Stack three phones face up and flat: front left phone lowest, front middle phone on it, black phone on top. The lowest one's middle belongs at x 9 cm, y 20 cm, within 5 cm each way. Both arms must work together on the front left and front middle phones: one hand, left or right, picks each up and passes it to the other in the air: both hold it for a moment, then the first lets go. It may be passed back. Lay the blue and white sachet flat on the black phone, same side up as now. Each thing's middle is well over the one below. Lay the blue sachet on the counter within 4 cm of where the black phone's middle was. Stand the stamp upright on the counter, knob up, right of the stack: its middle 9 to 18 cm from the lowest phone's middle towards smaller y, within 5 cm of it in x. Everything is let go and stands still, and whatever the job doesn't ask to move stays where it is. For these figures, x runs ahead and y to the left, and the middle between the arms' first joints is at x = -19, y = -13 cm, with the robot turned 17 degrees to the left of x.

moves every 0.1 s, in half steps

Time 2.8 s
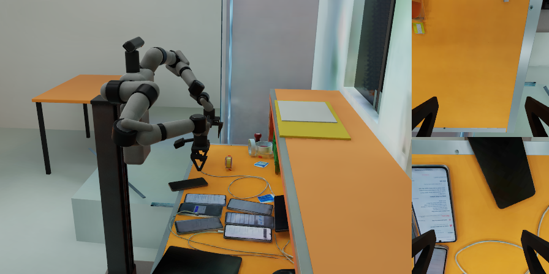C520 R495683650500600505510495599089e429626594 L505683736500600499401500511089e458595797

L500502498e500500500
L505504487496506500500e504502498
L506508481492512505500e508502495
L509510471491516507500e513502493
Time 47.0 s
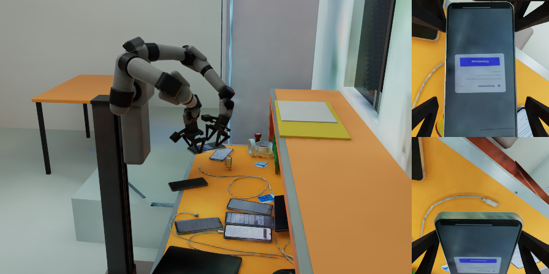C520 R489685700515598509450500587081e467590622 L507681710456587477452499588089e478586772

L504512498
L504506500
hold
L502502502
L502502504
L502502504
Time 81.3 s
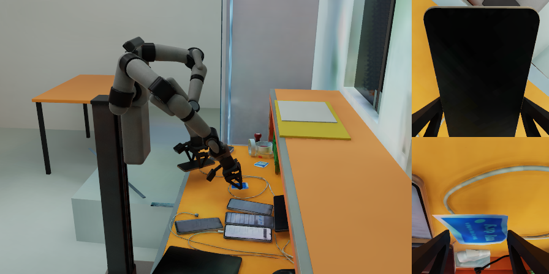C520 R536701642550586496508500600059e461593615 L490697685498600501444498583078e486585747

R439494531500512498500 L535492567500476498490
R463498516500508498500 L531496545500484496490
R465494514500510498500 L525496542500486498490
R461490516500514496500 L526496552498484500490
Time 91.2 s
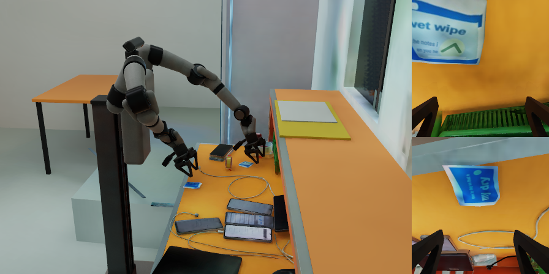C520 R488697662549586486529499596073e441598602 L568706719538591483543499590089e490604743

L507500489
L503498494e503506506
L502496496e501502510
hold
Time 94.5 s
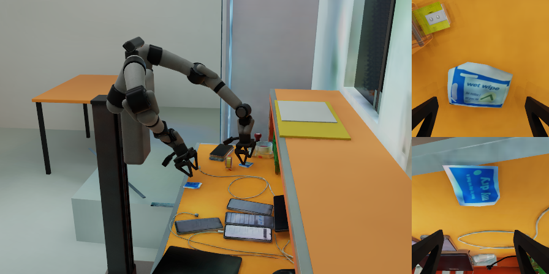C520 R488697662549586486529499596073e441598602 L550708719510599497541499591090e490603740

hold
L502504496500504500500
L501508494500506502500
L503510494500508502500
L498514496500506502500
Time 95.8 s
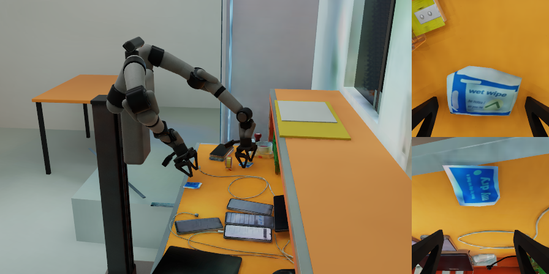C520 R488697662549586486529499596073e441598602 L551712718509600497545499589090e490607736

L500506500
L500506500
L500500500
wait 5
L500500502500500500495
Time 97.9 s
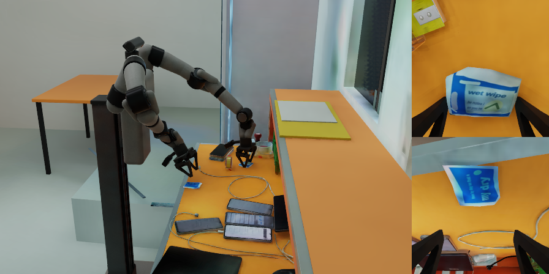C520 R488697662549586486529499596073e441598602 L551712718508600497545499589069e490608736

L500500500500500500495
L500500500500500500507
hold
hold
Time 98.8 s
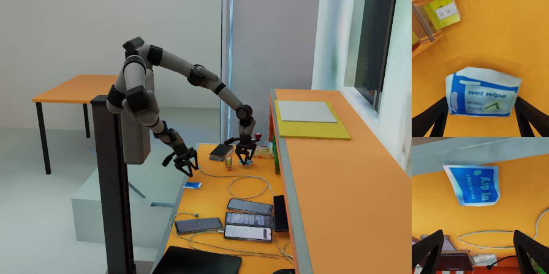C520 R488697662549586486529499596073e441598602 L550706716508600495547501588068e490603738

L503450528
L506480519
L497502508
L494506501
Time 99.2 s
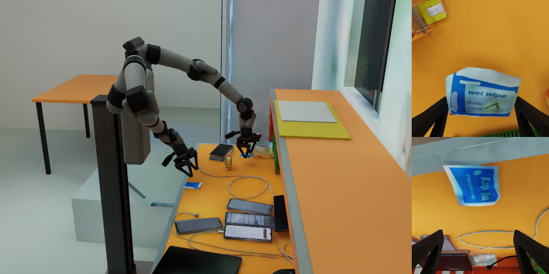C520 R488697662549586486529499596073e441598602 L552701720509599496546499589068e490598741

L494504501
L496504502
L496502502
hold
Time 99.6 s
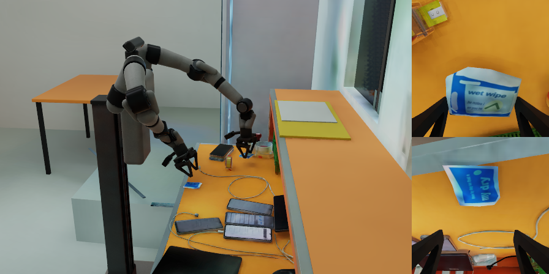C520 R488697662549586486529499596073e441598602 L551701720509600496545499589068e490598741

hold
hold
L482490522500496500500
L462480544500492500500
L462470560500488498500
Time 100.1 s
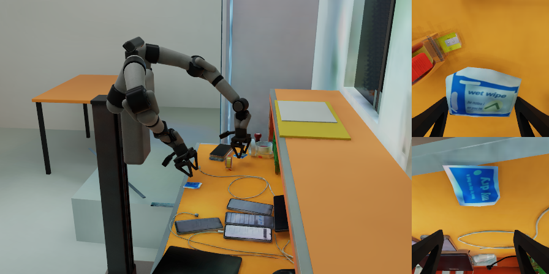C520 R488697662549586486529499596073e441598602 L544701721505600496545502589068e489595745

L471470569501484494500
L466480562502486496500
L456488555500488498500
L455494553500486498500
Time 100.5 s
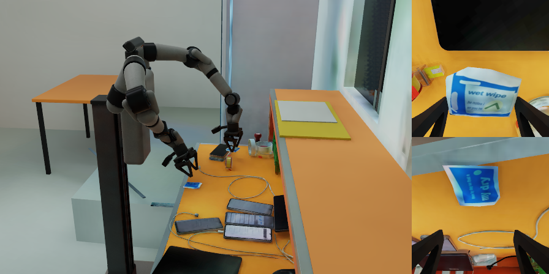C520 R488697662549586486529499596073e441598602 L536698733507600498537500593068e484586757

L456496555500484498500
L461496550500486496500e466482560
L475496533500492496500e475492547
L488504523498496496500
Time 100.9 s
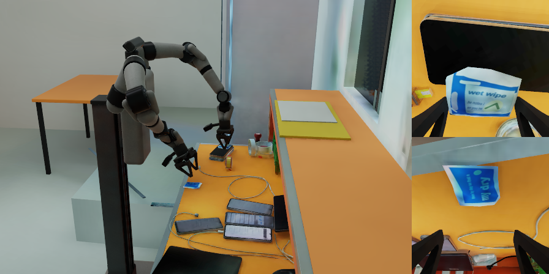C520 R488697662549586486529499596073e441598602 L526698743507600498528500596068e478582767

L488514521
L482518518
L482516518
L490510515e489510525
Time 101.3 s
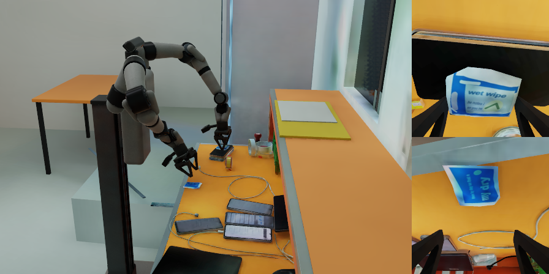C520 R488697662549586486529499596073e441598602 L523701747508600499528499596068e477582770

L493506507e491510525
L495506509
L497504508
L500506502
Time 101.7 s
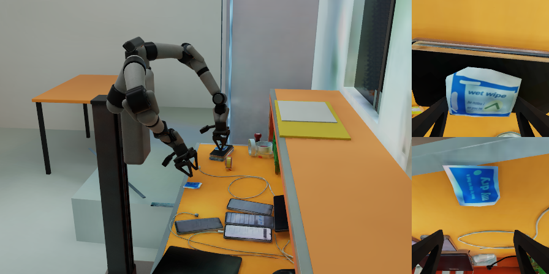C520 R488697662549586486529499596073e441598602 L521702748508600498527500596068e475584773

L502510502
L502512502
L506512501
L508506501e499510510
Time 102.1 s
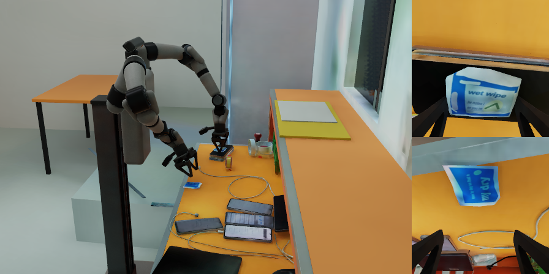C520 R488697662549586486529499596073e441598602 L520704748507600498528500596068e476585773

L508502501e497508510
L508498501
hold
L502498504
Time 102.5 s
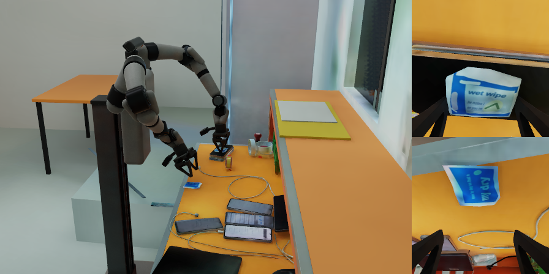C520 R488697662549586486529499596073e441598602 L522704748508600497527500596068e476586774

L504498502
hold
hold
hold
L500498500500500500514
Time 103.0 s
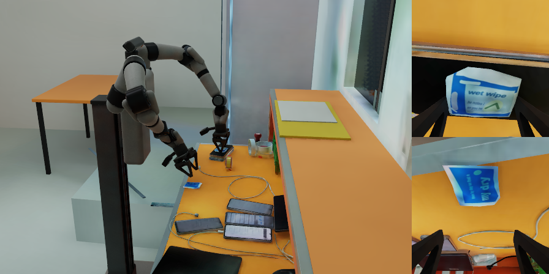C520 R488697662549586486529499596073e441598602 L522704749509600498528500596068e476586774

L500500500500500500513
L500500500500500500508
hold
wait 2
L500482500
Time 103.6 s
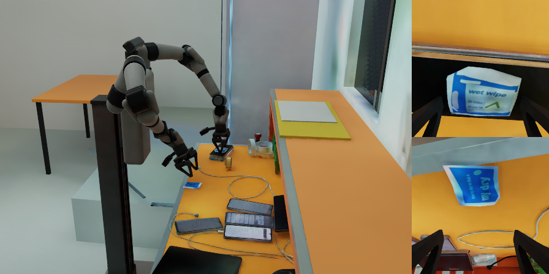C520 R488697662549586486529499596073e441598602 L521704749508600498528500596080e475585774

L500464500
L504424500500498498494
L504394502500498498494
L506426501500498498488
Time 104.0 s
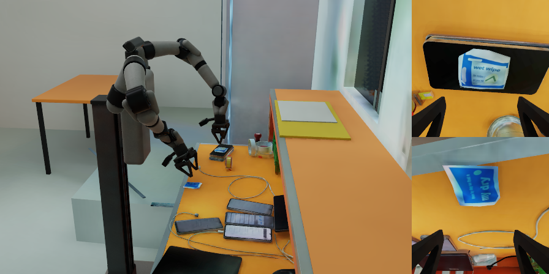C520 R488697662549586486529499596073e441598602 L522690748509600498528499596072e471578775

L506472501500498498488
L496504500498498502491
L492506501
L494504501
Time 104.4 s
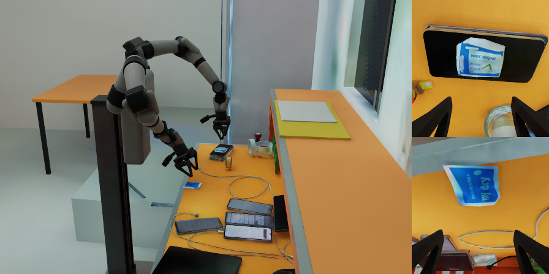C520 R488697662549586486529499596073e441598602 L522688749510599498528499596061e469576776

L496502500
hold
hold
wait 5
L523502504499494494500e502506502
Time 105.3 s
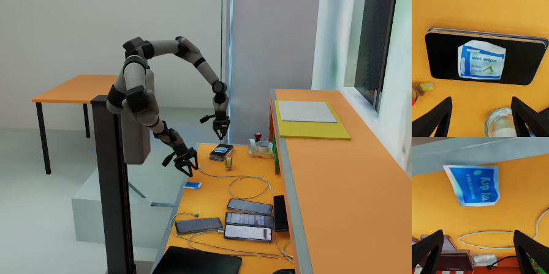C520 R488697662549586486529499596073e441598602 L522688749509600498528500596061e469576776

L577504522495484476500e505520512
L640504551491470457500e507538523
L673496596492460445500e505550532
L657496638498454446500e502552534
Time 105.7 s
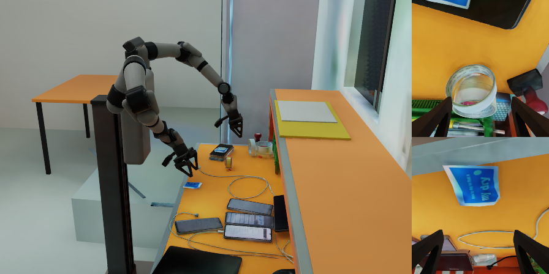C520 R488697662549586486529499596073e441598602 L550687760539592497506501600061e471583779

L616498643503458455500e499546528
L565498602505474471500e498530518
L525500548503490488500e499514508
L509496513
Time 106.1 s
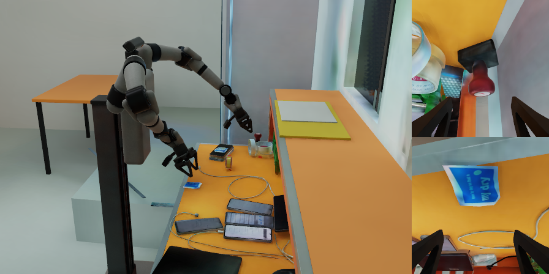C520 R488697662549586486529499596073e441598602 L561688778553585506489500599061e471589783

L508492503
L510492499
L508492501
L506494501
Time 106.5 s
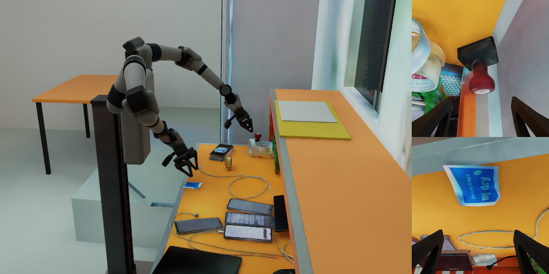C520 R488697662549586486529499596073e441598602 L561687778554584506489500599061e471589783

L504496502
L502498500
L520514502
L532528503
L528534497
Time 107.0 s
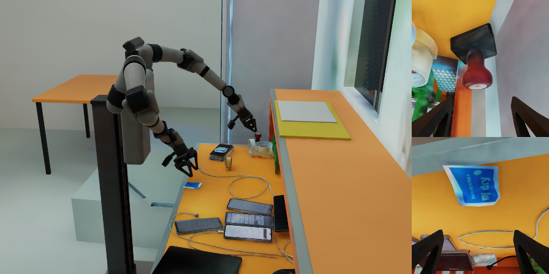C520 R488697662549586486529499596073e441598602 L567688780556583507488499599061e473591781

L513538491
L512534495
L510528497
L504520496
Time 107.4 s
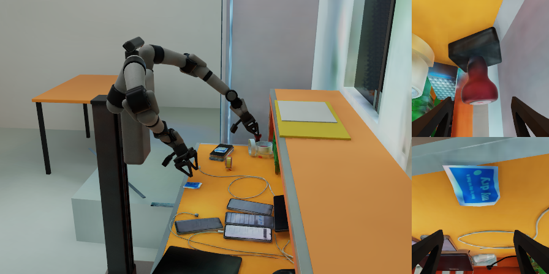C520 R488697662549586486529499596073e441598602 L570694779555583507489499599061e477597778

L501516494
L502516496
L502516498
L502516498
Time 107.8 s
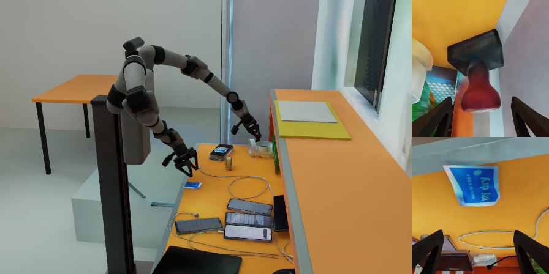C520 R488697662549586486529499596073e441598602 L571696779555583507489499599061e479599777

L502516498
L502516496
L499514494
L497510494500500502494
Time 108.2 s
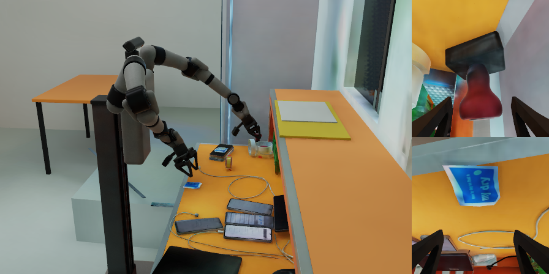C520 R488697662549586486529499596073e441598602 L572697779555583506489499599059e480601776

L498506496500500502494
L498504498500500502488
L498504498500500502488
L496504498500500502488
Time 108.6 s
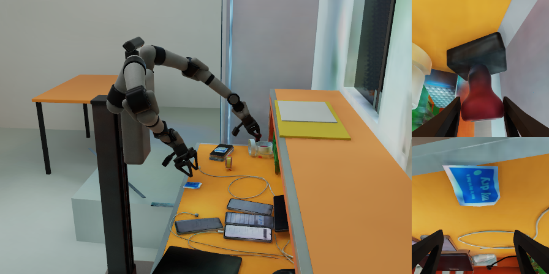C520 R488697662549586486529499596073e441598602 L572698779555583506489499599042e480601776

L496504498500500502488
L498502500500500502488
L498502500500500502488
L498502498500500500494
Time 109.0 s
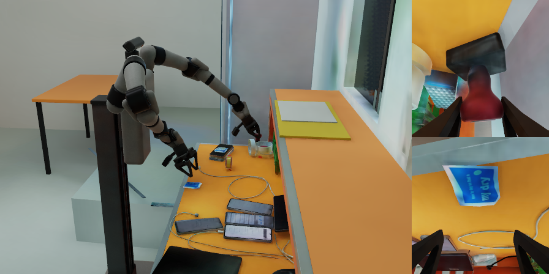C520 R488697662549586486529499596073e441598602 L572698779555584506489499599039e480601775

L498502500500500500494
L500500500500500500494
L500500500500500500504
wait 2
L500486500
L500470500
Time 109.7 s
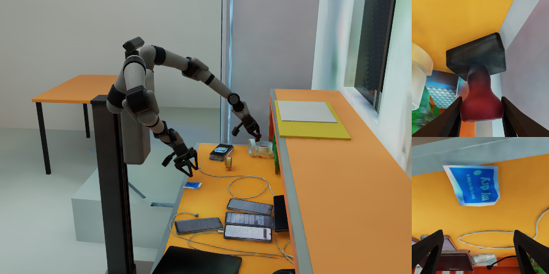C520 R488697662549586486529499596073e441598602 L572697778554584506490500600039e479599777

L467446508
L440418524
L428406540
L432402539501496494500
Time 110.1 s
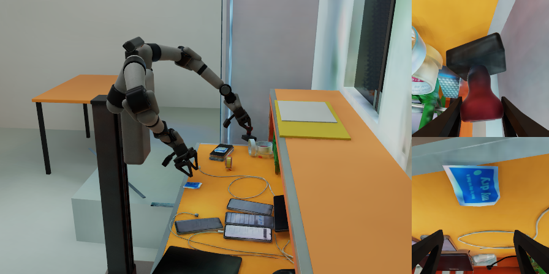C520 R488697662549586486529499596073e441598602 L558685780553585505492499600039e469587784

L442432500499496494500
L450464469
L457484450
L456494444
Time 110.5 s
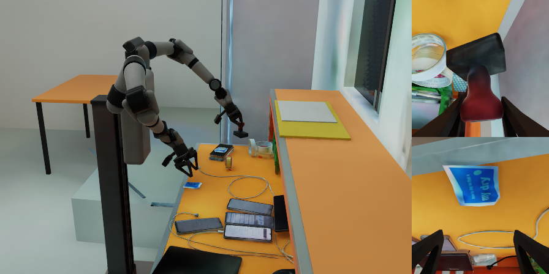C520 R488697662549586486529499596073e441598602 L547680773553584505491500600039e459579788

L464494447
L466494445
L478496464
L476498464
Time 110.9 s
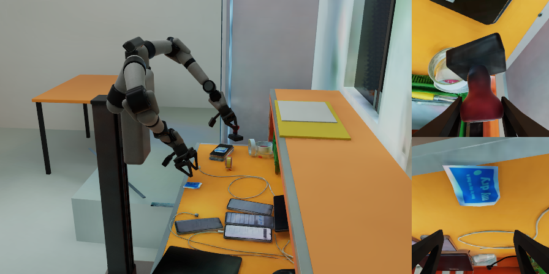C520 R488697662549586486529499596073e441598602 L540681763553584504492500600039e457578789

L471498459
L457502436
L476500460
L480496462
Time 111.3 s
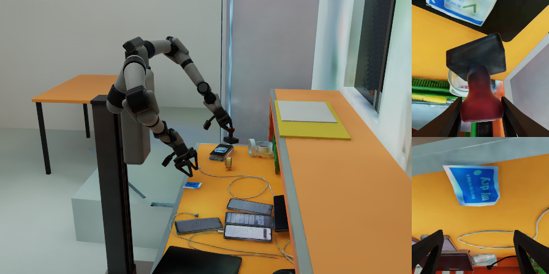C520 R488697662549586486529499596073e441598602 L534681755554584506490500599039e456577789

L473498455
L457504436
L473502459
L476500460
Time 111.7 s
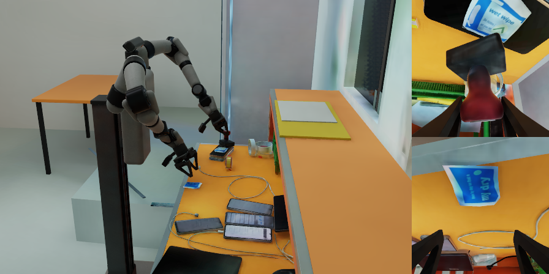C520 R488697662549586486529499596073e441598602 L528682746554584506490500599039e457577788

L471502453
L457506434
L473502457
L474504461
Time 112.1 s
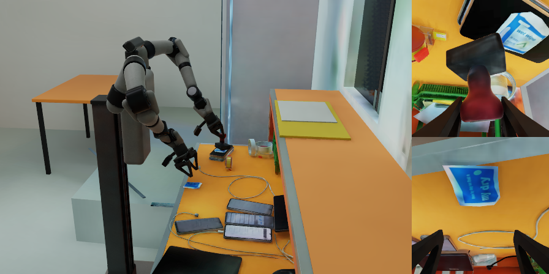C520 R488697662549586486529499596073e441598602 L522682736554584506489500599039e459578787

L467504453
L457506436
L471504455
L476514462e524528495
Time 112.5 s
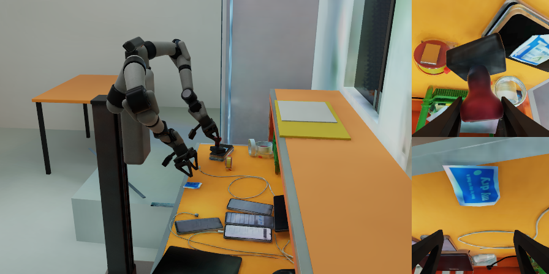C520 R488697662549586486529499596073e441598602 L515684726554584506490500599039e464581784

L473524459e533540490
L464532447
L477518458
L490522479
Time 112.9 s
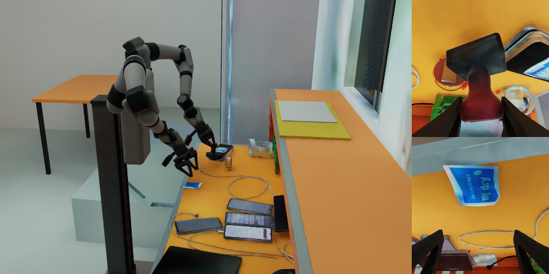C520 R488697662549586486529499596073e441598602 L511689718554584506490500599039e470588782

L495530490
L496534498
L496528496
L500520496e506526501
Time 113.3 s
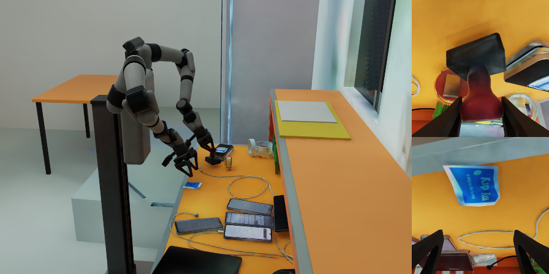C520 R488697662549586486529499596073e441598602 L509694717554584506490500599039e473592781

L502516498e503524506
L502510498
L504510504
L506508501
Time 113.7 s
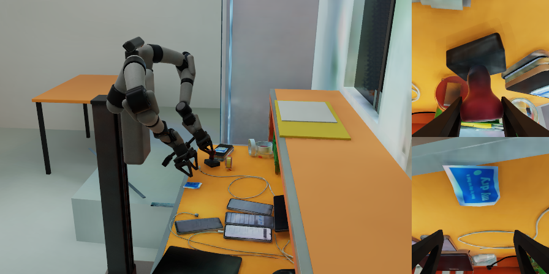C520 R488697662549586486529499596073e441598602 L509697717554584506489500599039e473595781

L506510501
L504508500
L506506501
L502506502
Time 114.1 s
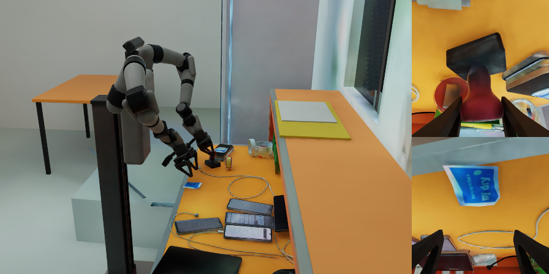C520 R488697662549586486529499596073e441598602 L509698717554584506490500599039e474596781

L500506502
L500504502
L500504502
L500504502
hold
L500504502
L500504502
L500504502500500502529
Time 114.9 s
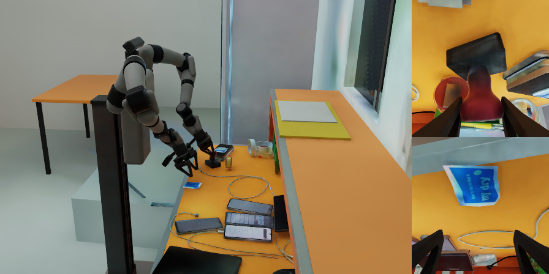C520 R488697662549586486529499596073e441598602 L510698717554584506489500599039e474597781

L500504502502500502529
L502502504502500500520
hold
hold
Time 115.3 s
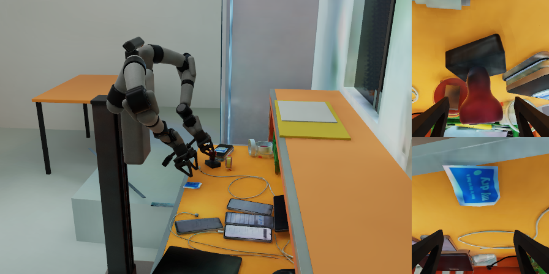C520 R488697662549586486529499596073e441598602 L510698717554584506490500599067e474596781

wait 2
L488476499
L476452499
L467414495
L468394501
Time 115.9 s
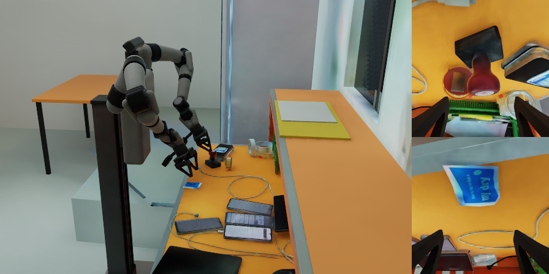C520 R488697662549586486529499596073e441598602 L505690716554584505490500600067e471591782

L484428502
L497474506
L499502508
L496502504
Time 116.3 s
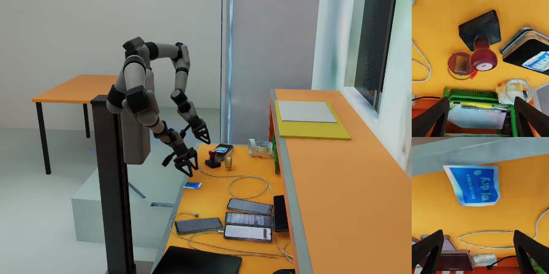C520 R488697662549586486529499596073e441598602 L504680716555583505490500600067e466584784

L496502502
L496502502
L496502502
hold
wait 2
